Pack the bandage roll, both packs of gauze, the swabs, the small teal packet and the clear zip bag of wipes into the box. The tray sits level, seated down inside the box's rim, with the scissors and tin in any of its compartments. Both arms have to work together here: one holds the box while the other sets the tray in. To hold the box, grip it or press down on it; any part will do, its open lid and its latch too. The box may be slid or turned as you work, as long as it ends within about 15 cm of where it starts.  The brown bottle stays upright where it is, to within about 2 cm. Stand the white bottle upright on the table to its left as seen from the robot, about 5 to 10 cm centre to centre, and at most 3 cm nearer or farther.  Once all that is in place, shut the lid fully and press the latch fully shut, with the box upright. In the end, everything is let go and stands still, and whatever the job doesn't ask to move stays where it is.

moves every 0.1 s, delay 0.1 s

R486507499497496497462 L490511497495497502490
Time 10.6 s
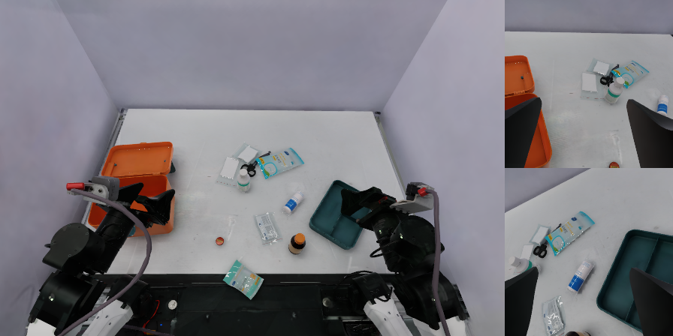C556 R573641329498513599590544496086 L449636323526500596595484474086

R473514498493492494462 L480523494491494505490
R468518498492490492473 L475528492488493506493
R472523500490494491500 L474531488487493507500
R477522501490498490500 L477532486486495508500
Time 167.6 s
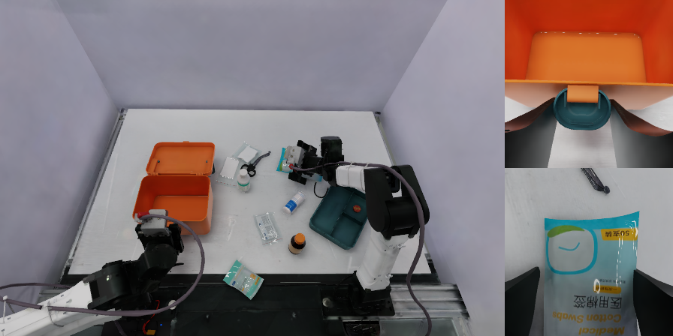C556 R538697388428550547522452585083 L447685318496534594600504503049

R500501501507499497500 L499502499499501503490
R500502502503499498500 L499502499499501503490
R500503501 L499502499499501503490
R501503501 L499502499499501503490
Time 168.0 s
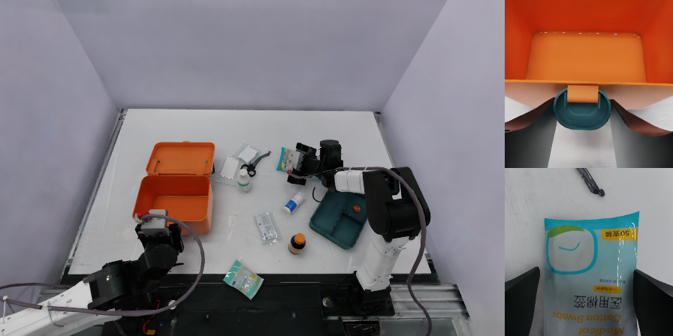C556 R538697388429548551520444581083 L447685318496534594600504503049

R501503500 L499502499499501503490
R501503500 L499502499499501503490
R501503500 L499502499499501503490
R500503500 L499502499499501503490
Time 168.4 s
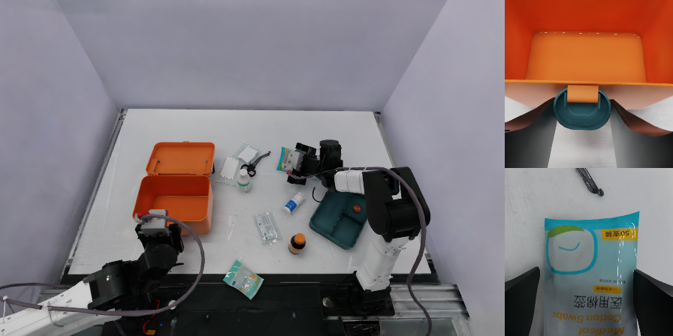C556 R538697388429548552519443580083 L447685318496534594600504503049

R500503499 L499502499499501503490
R499503499 L499502499499501503490
R499503499 L499502499499501503490
R499503499 L499502499499501503490
R499503499 L499502499499501503490
R499503499498500501505 L499502499499501503490
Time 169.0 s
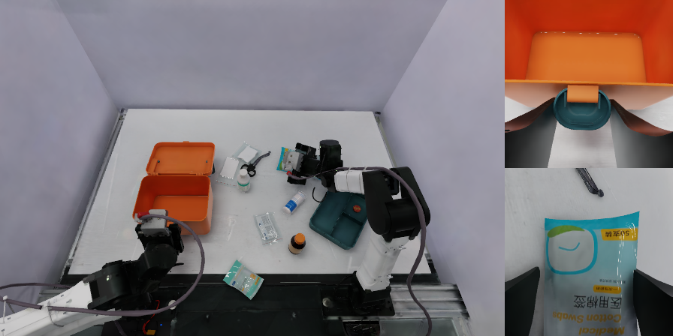C556 R538697388429548551519443580083 L447685318496534594600504503049

R499503499 L499502499499501503490
R499503499 L499502499499501503490
R499503499 L499502499499501503490
R499503499 L499502499499501503490
R500503499 L499502499499501503490
R500503499 L499502499499501503490
R500503498 L499502499499501503490
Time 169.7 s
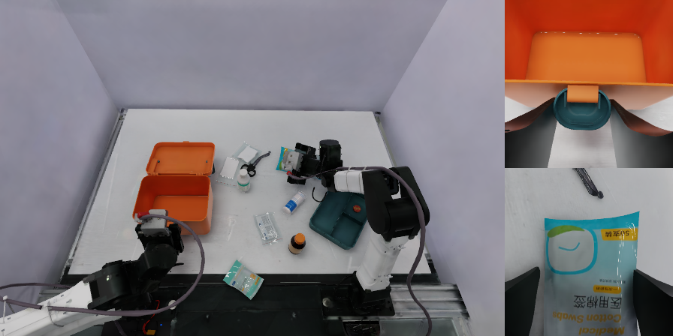C556 R537697388429548551518442580082 L447685318496534594600504503049

R500503498 L499502499499501503490
R501503498 L499502499499501503490
R501503498 L499502499499501503490
R500503498 L499502499499501503490
R500503498 L499502499499501503490
R500503498 L499502499499501503490
R501503498 L499502499499501503490
R500500498 L499502499499501503490
R500498497 L499502499
R500496496 L499502499499501503490
R500494495 L499502499499501503490
R500491494 L499502499499501503490
R499488493 L499502499499501503490
R500489493 L499502499499501503490
R500489495 L499502499499501503490
R500488496 L499502499499501503490
R500488497 L499502499499501503490
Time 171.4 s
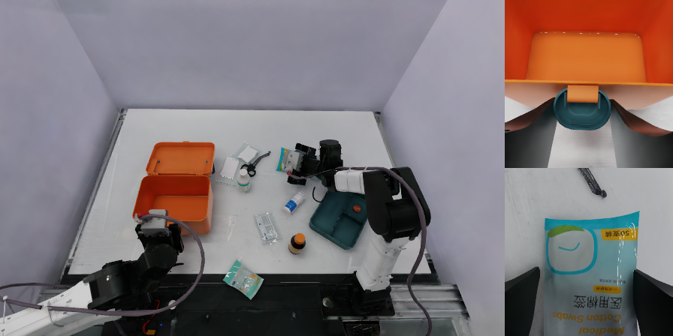C556 R537697387429549550518444581082 L447685318496534594600504503049

R500488497 L499502499499501503490
R500488497 L499502499
R500488498 L499502499499501503490
R500488501 L499502499499501503490
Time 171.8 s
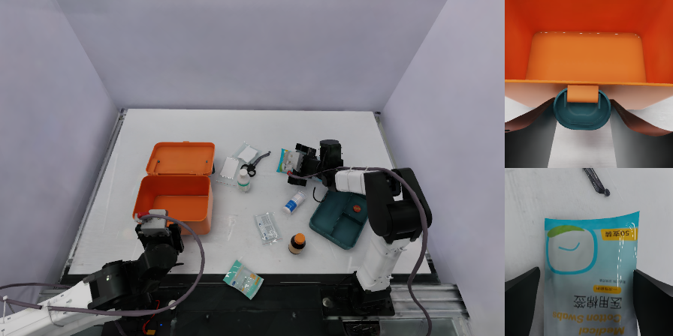C556 R538697386429551549518446582082 L447685318496534594600504503049

R499489503504500501500 L499502499499501503490
R498489505505500501500 L499502499
R498490505505499501500 L499502499499501503490
R498492505504499501500 L499502499499501503490
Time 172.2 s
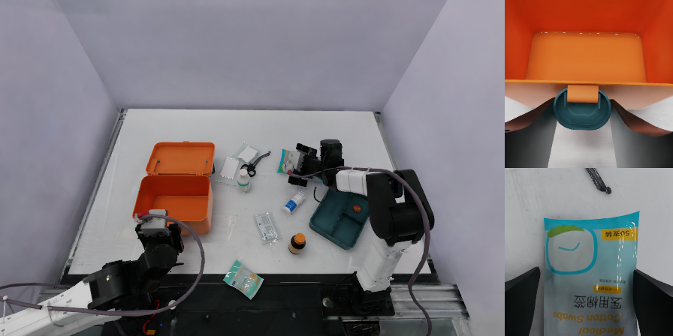C556 R538696385430551549519447583082 L447685318496534594600504503049

R498493505504499501500 L499502499
R498494504503499501500 L499502499499501503490
R498495503 L499502499499501503490
R498497502 L499502499499501503490
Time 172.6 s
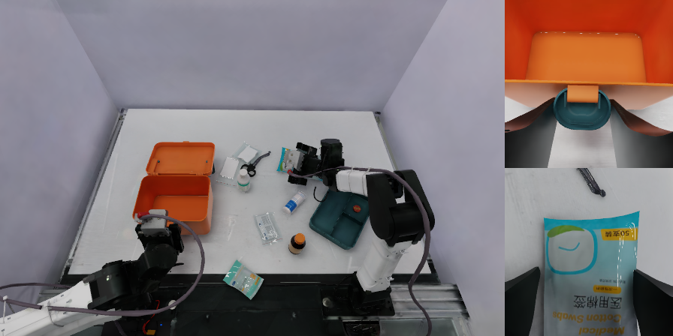C556 R538695386429550550519445581082 L447685318496534594600504503049

R499498501 L499502499499501503490
R499498500 L499502499499501503490
L499502499499501503490
R499488499 L499502499499501503490
R498477498 L499502499499501503490
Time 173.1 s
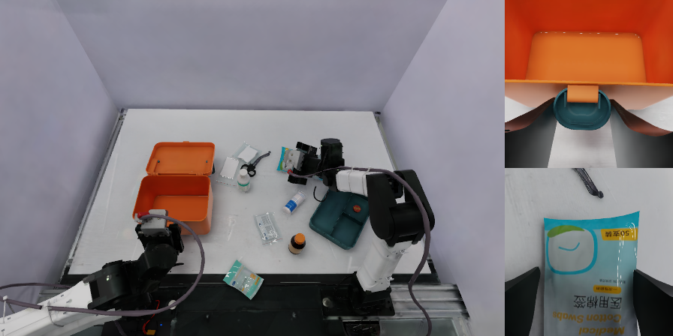C556 R538694386429549550519444581082 L447685318496534594600504503049

R498467497 L499502499499501503490
R498462497 L499502499
R496463497 L499502499
R495468494495500500500 L499502499499501503490
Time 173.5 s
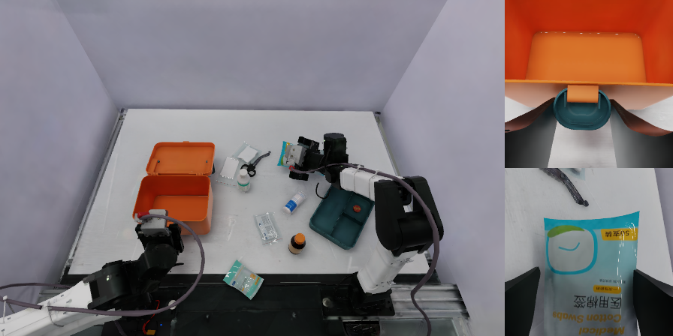C556 R537684386429547552519442579082 L447685318496534594600504503049

R492471490489499502500 L499502499499501503490
R490471487484498503500 L499502499499501503490
R486471483479497505500 L499502499499501503490
R483473478475496506500 L499502499
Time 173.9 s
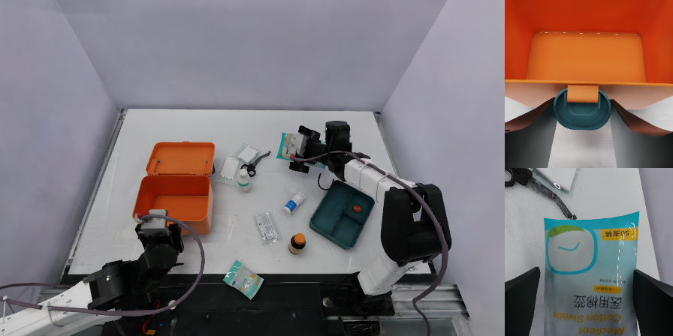C556 R535672386427548549519445581082 L447685318496534594600504503049

R479477473473495507500 L499502499499501503490
R477481470472495507500 L499502499499501503490
R465483466472494506500 L499502499499501503490
R453483462472494506500 L499502499499501503490
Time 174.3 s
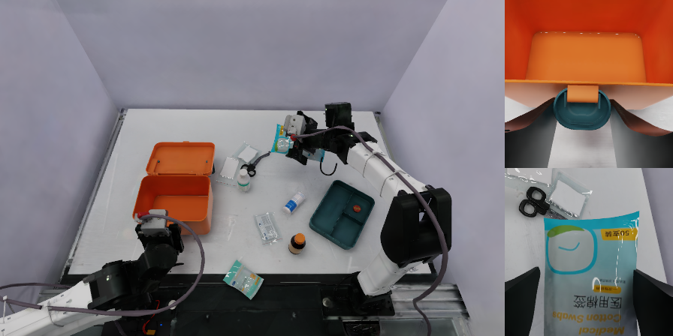C556 R529658382421549538518459590082 L447685318496534594600504503049

R449490464476495504500 L499502499499501503490
R452498468479496502500 L499502499499501503490
R460505475482498501500 L499502499499501503490
R475508486486501499500 L499502499499501503490
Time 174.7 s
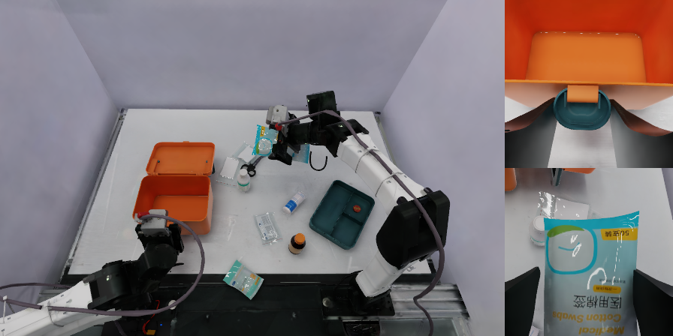C556 R513649372416549524512473596082 L447685318496534594600504503049

R475508489489501499500 L499502499499501503490
R472506490490502499500 L499502499499501503490
R464504489491501499500 L499502499499501503490
R472506494493501498500 L499502499499501503490
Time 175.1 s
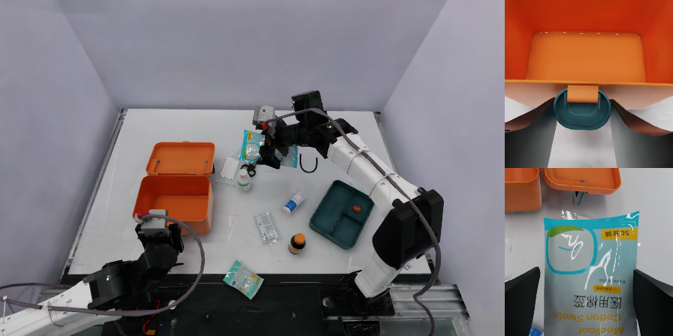C556 R504647367414548517509481598082 L447685318496534594600504503049

R472507495494502498500 L499502499
R471510496494502499500 L499502499
R465509495494502499500 L499502499499501503490
R457509493495501500500 L499502499499501503490
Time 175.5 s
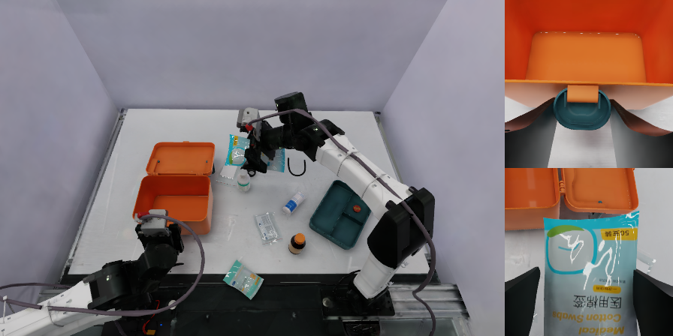C556 R493646361413548512506486599082 L447685318496534594600504503049

R455508494496501501500 L499502499499501503490
R457508495496501502500 L499502499499501503490
R457507497496502502500 L499502499
R456507497497502502500 L499502499499501503490
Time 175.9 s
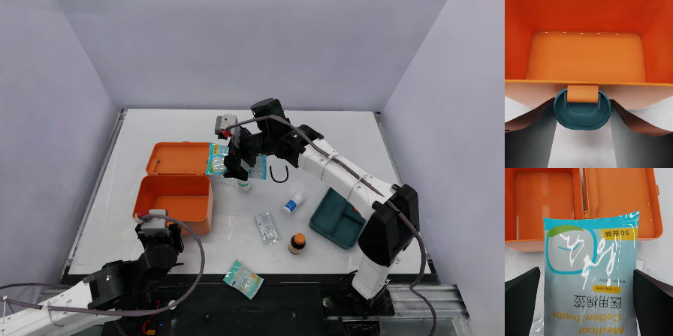C556 R481647355412547507502490599082 L447685318496534594600504503049

R455506497497502502500 L499502499499501503490
R454507496497501502500 L499502499
R454507496497501502500 L499502499
R454508497497502502500 L499502499499501503490
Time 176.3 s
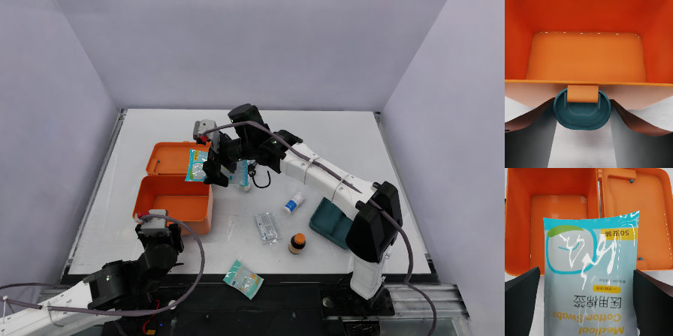C556 R467647350410544502499493600082 L447685318496534594600504503049

R454508496497502502500 L499502499
R453508495498502503500 L499502499499501503490
R454508495498502503500 L499502499499501503490
R455514496497501502500 L499502499
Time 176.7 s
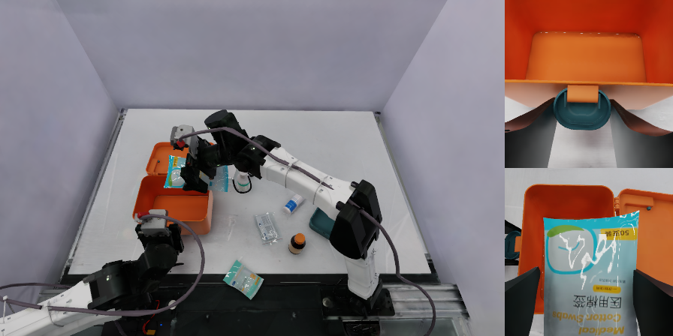C556 R454648345409541498496497600082 L447685318496534594600504503049

R455519497497501501500 L499502499
R458524498497501499500 L499502499499501503490
R470536501497501496500 L499502499499501503490
R482546504497502493500 L499502499499501503490
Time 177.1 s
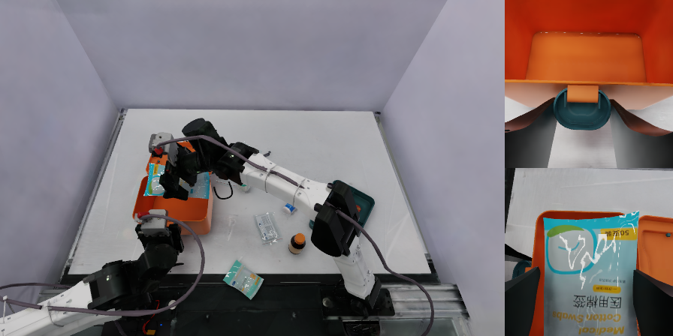C556 R441651340408539493492500600082 L447685318496534594600504503049

R491553508498502491500 L499502499
R493556510499503490500 L499502499499501503490
R494560510500503489500 L499502499499501503490
R493562508501502489500 L499502499499501503490
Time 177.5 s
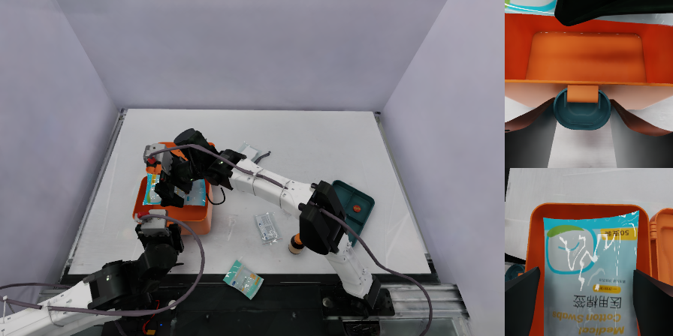C556 R438663340411545491492504600082 L447685318496534594600504503049

R493562507502502489500 L499502499
R493562506503501489500 L499502499
R493559507504501489500 L499502499
R494544509504501491500 L499502499499501503490
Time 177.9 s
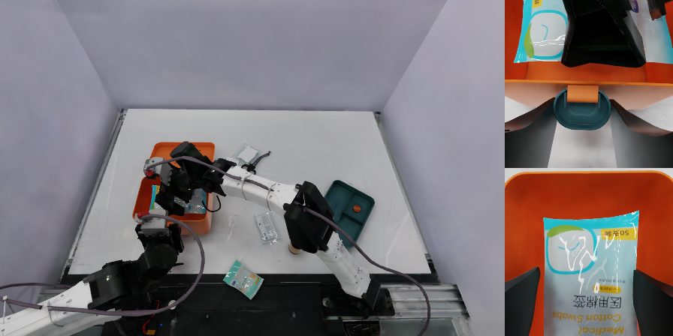C556 R436678340416553490493507600082 L447685318496534594600504503049

R495537509504501493500 L499502499499501503490
R497532509504501494500 L499502499499501503490
R499529507504501494500 L499502499499501503490
R498531507504501494500 L499502499499501503490
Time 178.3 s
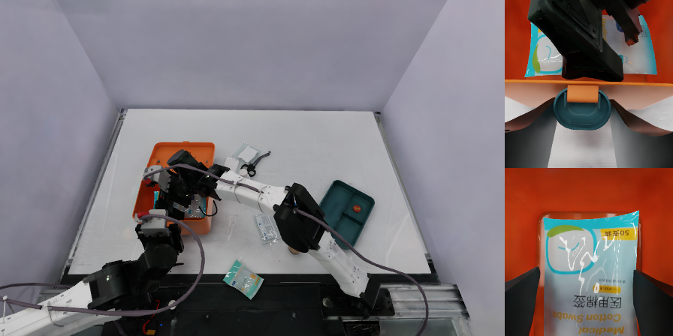C556 R434687340418557491493506600082 L447685318496534594600504503049

R498531506503501495500 L499502499
R498528506503500496500 L499502499499501503490
R499524506503500497500 L499502499499501503490
R498522507504500497500 L499502499499501503490
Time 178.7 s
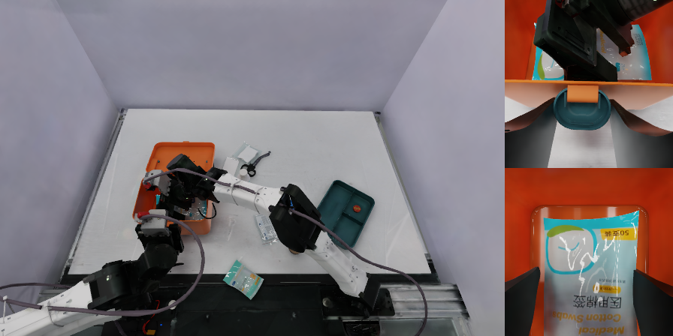C556 R434692340420560491494507600082 L447685318496534594600504503049

R498522507504500497500 L499502499499501503490
R499526506504501496500 L499502499499501503490
R499528506503501496500 L499502499
R499525506503501497500 L499502499499501503490
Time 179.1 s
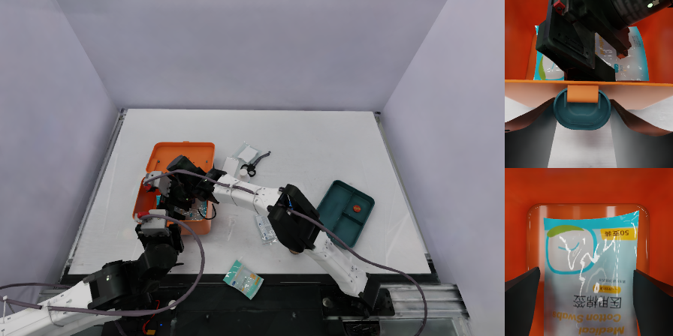C556 R434694340420560491494506600082 L447685318496534594600504503049

R499522506503500497500 L499502499499501503490
R500520506503500497500 L499502499499501503490
R501520505503500497500 L499502499
R501519505503501497500 L499502499499501503490
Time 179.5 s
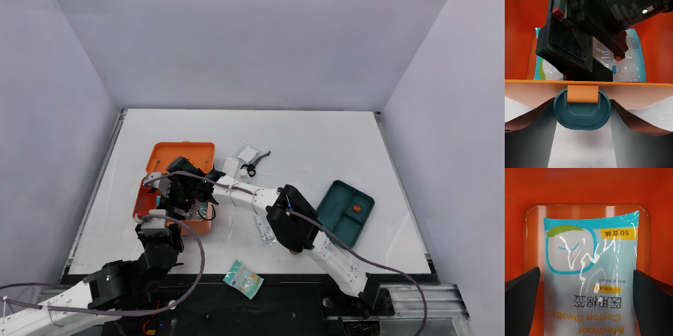C556 R433695340420560491494506600082 L447685318496534594600504503049

R501519505503501497500 L499502499499501503490
R501518504502501497500 L499502499499501503490
R502515502501500497500 L499502499499501503490
R501507501 L499502499
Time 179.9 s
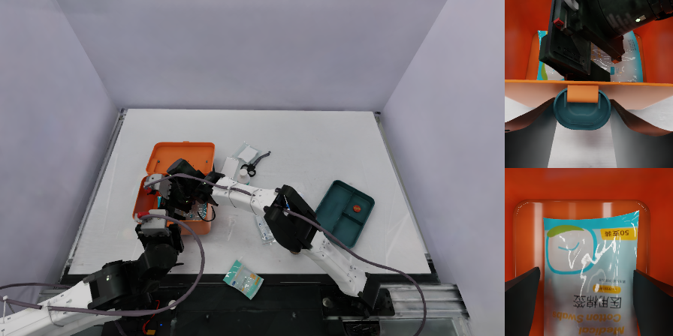C556 R433699341421561493494504600082 L447685318496534594600504503049

L499502499499501503490
L499502499499501503490
L499502499499501503490
L499502499499501503490
L499502499
L499502499
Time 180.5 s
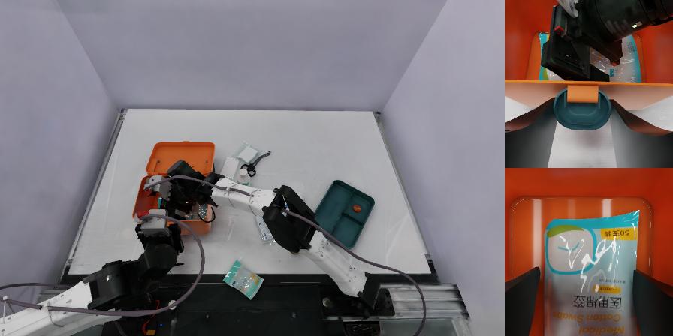C556 R433700341422562493494503600082 L447685318496534594600504503049

L499502499499501503490
L499502499499501503490
R501500501500500500514 L499502499
L499502499
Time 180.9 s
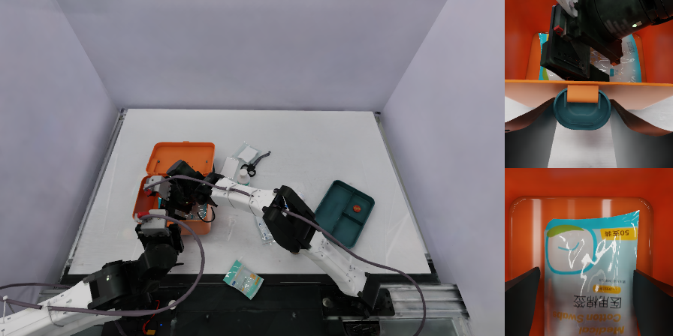C556 R433700341422562493494503600082 L447685318496534594600504503049

L499502499499501503490
L499502499499501503490
L499502499
L499502499499501503490
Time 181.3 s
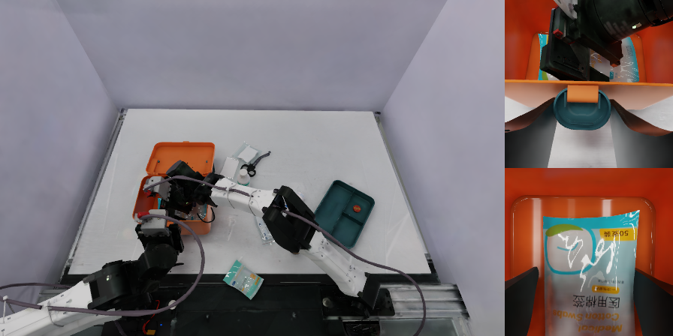C556 R433700341422562493493503600085 L447685318496534594600504503049

R499494500 L499502499499501503490
R499489500 L499502499
R500482500 L499502499499501503490
R500476500 L499502499
R501470499500500502500 L499502499499501503490
R501465499500501503500 L499502499499501503490
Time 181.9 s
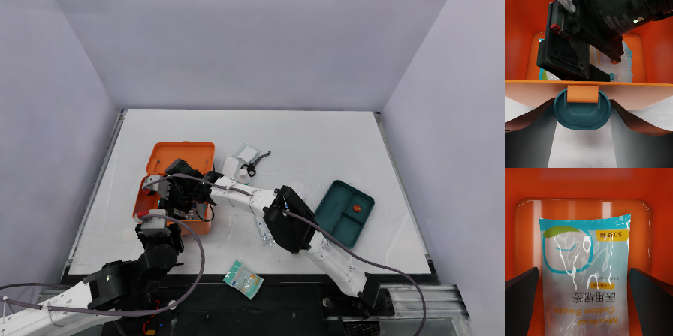C556 R433698341423563493493503600085 L447685318496534594600504503049

R502468499500501503500 L499502499
R501468500500501504500 L499502499
R500467501500501504500 L499502499499501503490
R499467501501500505500 L499502499
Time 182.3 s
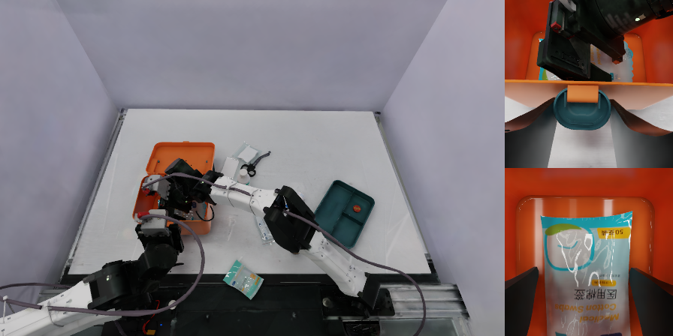C556 R434698340423564492493504600085 L447685318496534594600504503049

R499467501501500505500 L499502499
R499467501501501505500 L499502499
R499469501501501505500 L499502499499501503490
R499477501500500504500 L499502499499501503490
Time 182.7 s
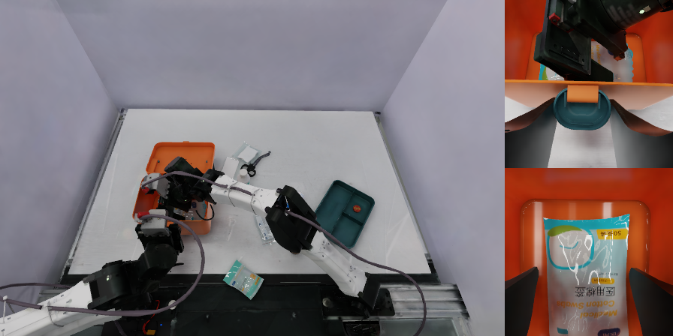C556 R433692341422562493493502600085 L447685318496534594600504503049

R500491500 L499502499499501503490
R501506500 L499502499499501503490
R502512499497501498500 L499502499499501503490
R502512499498500498500 L499502499
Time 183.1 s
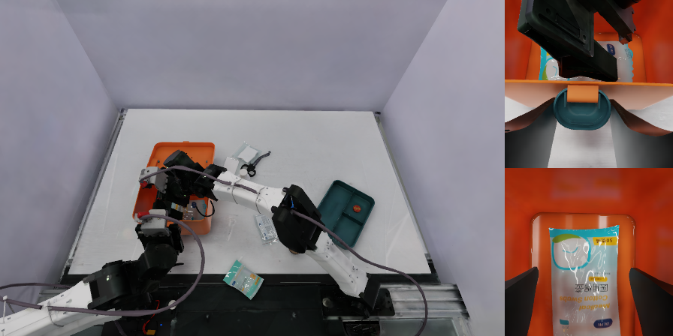C556 R433687341420559494493501600085 L447685318496534594600504503049

R501512499 L499502499
R501512498 L499502499499501503490
R501511499 L499502499499501503490
R501511499 L499502499499501503490
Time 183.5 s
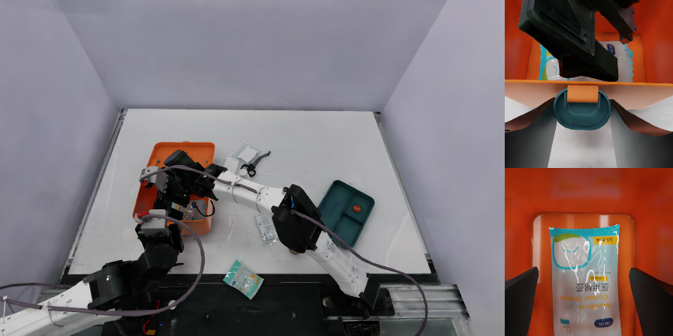C556 R433687341420559493493502600085 L447685318496534594600504503049

R501511499 L499502499
R501510500 L499502499499501503490
R500507500 L499502499499501503490
R500503500 L499502499
L499502499
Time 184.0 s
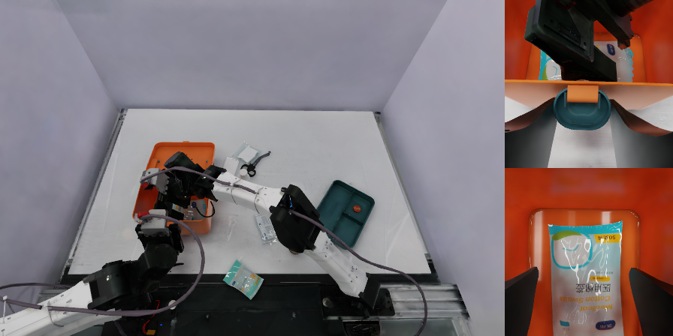C556 R434690341421561493493503600085 L447685318496534594600504503049

R499497500 L499502499
R499497500 L499502499499501503490
R499497500 L499502499
R499497500 L499502499
R502476500500500505500 L499502499
R505454500500500509500 L499502499499501503490
R508430500500500514500 L499502499
R509407501501501518500 L499502499499501503490
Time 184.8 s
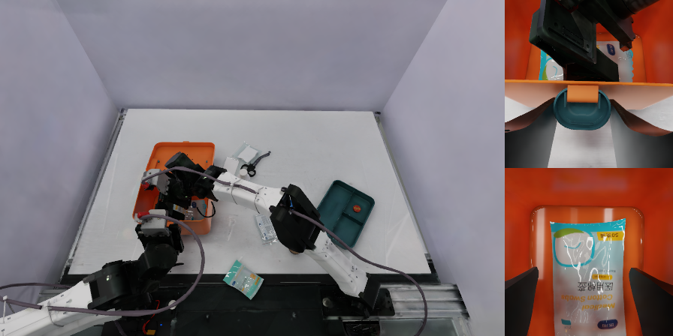C556 R435689340421560491493505600085 L447685318496534594600504503049

R504415502502501517500 L499502499499501503490
R502414500502505517500 L499502499
R504422497499508514500 L499502499
R519446494495515506500 L499502499499501503490
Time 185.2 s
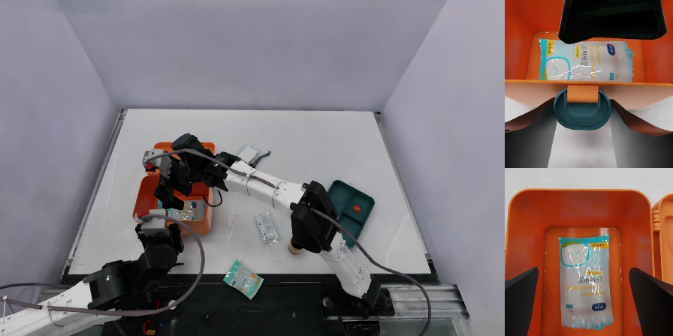C556 R437666342413549494494503600085 L447685318496534594600504503049

R533462494493520501500 L499502499499501503490
R544481494493523496500 L499502499499501503490
R546492496494523494500 L499502499
R546502498494523492500 L499502499
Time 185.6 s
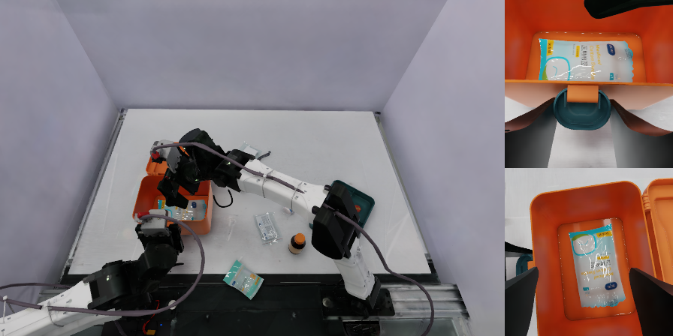C556 R447658339414550505511510599085 L447685318496534594600504503049

R547508499494523491500 L499502499
R549510498494523490500 L499502499499501503490
R551511497494523490500 L499502499
R552509498494523490500 L499502499
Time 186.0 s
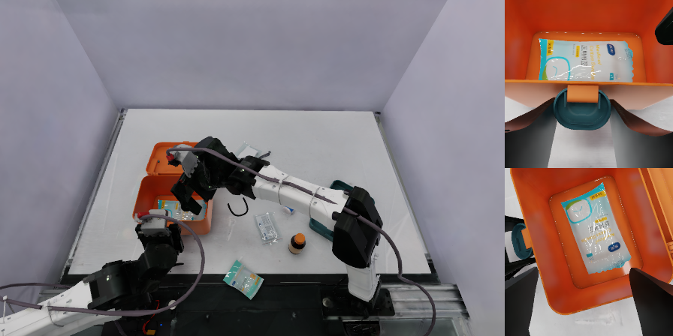C556 R458662338420559514528514595085 L447685318496534594600504503049

R553510498495524490500 L499502499
R553511499495524489500 L499502499
R554513498494524489500 L499502499499501503490
R554515497494523489500 L499502499499501503490
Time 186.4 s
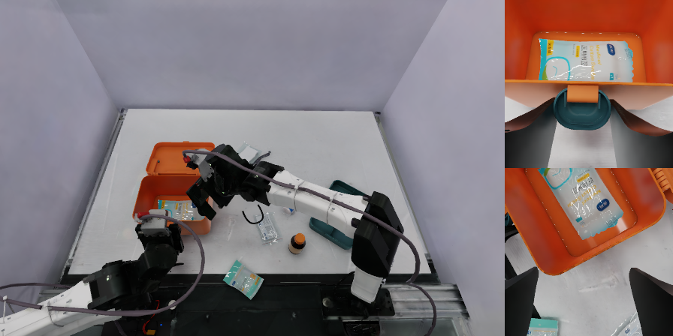C556 R470666337430568524546517587085 L447685318496534594600504503049

R555517497494523488500 L499502499499501503490
R555519496494523488500 L499502499
R553521495494523488500 L499502499
R553524495494524488500 L498502499
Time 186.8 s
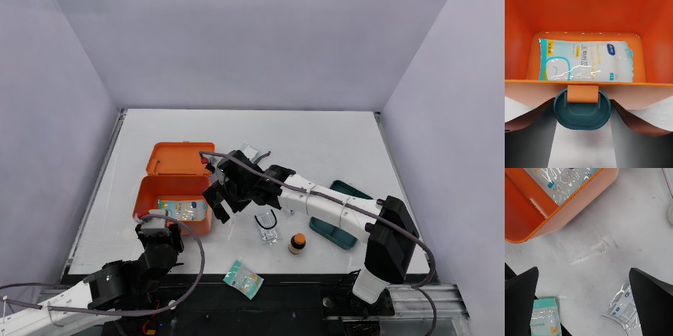C556 R483672336443576530562517576085 L447685318496534594600504503049

R552526495495524488500 L499502499
R551527495495524488500 L499502499499501503490
R550528496496523489500 L499502499
R547526496496522490500 L499502499499501503490
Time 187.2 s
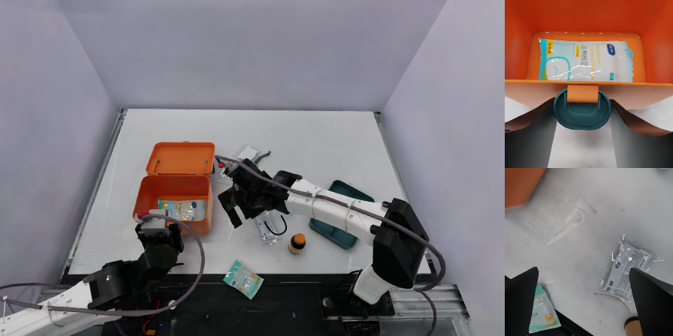C556 R496681335458584533577514562085 L447685318496534594600504503049

R543524497497520491500 L499502499499501503490
R537519498498518492500 L499502499499501503490
R527511499500513494500 L499502499499501503490
R524509499501511494500 L499502499499501503490
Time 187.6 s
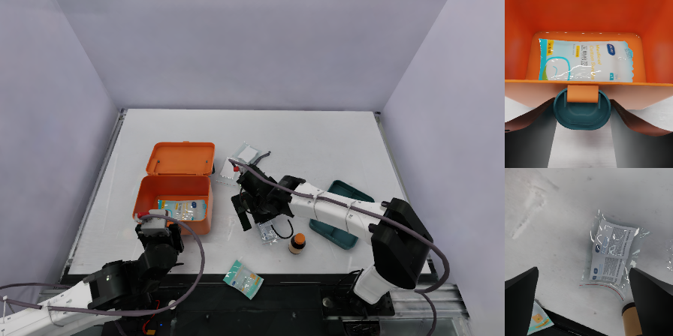C556 R506689335470589534587511548085 L447685318496534594600504503049

R523508499501510494500 L499502499499501503490
R524509498501510494500 L499502499499501503490
R524508498501509494500 L499502499
R522508498501509494500 L499502499499501503490
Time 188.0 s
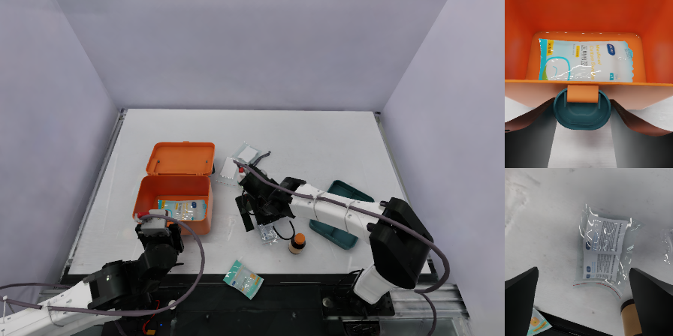C556 R509692335474590534590510543085 L447685318496534594600504503049

R521506499501508495500 L499502499
R521506499501508495500 L499502499499501503490
R522507499501508494500 L499502499499501503490
R520506499501507494500 L499502499
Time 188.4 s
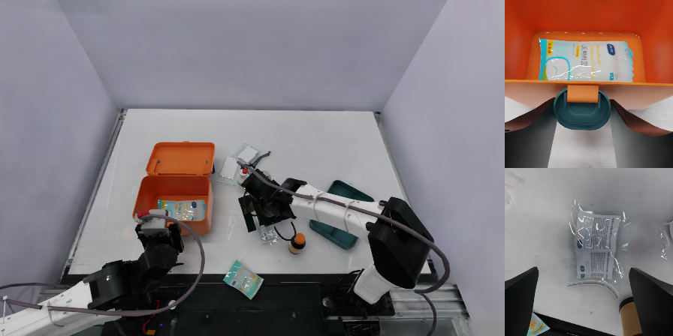C556 R511694335477591534592509538085 L447685318496534594600504503049

R517504499502505495500 L499502499
R516503499502504495500 L499502499
R516503498502504495500 L499502499
R515502499502504496500 L499502499
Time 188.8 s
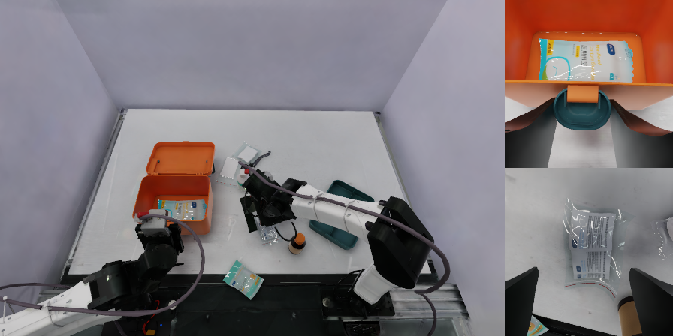C556 R512695335479591534593508537085 L447685318496534594600504503049

R515502499502504496500 L499502499
R512500500502503497500 L499502499
R508499501502502498500 L499502499
R504499501 L499502499
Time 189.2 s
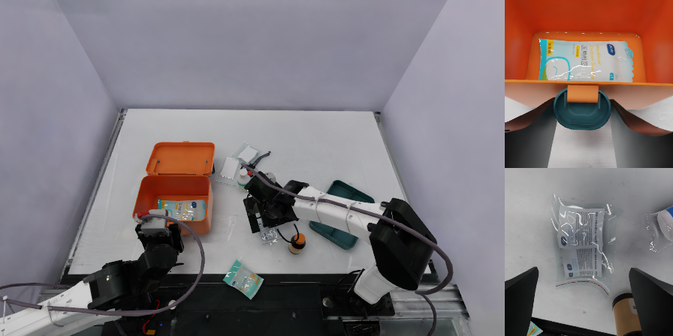C556 R515695335482591536594505534085 L447685318496534594600504503049

R502500500 L499502499499501503490
L499502499499501503490
L499502499
L499502499
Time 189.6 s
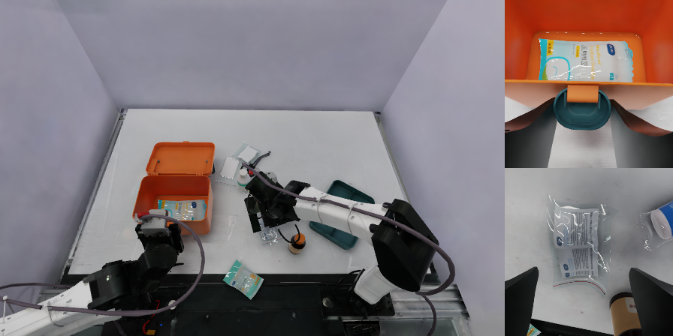C556 R516695335483591537594504534085 L447685318496534594600504503049

L499502499
R498510501 L499502499499501503490
R497517502499499500500 L499502499499501503490
R496521503 L499502499
R495522504 L499502499499501503490
R494521505 L499502499499501503490
R494516504500498501500 L499502499
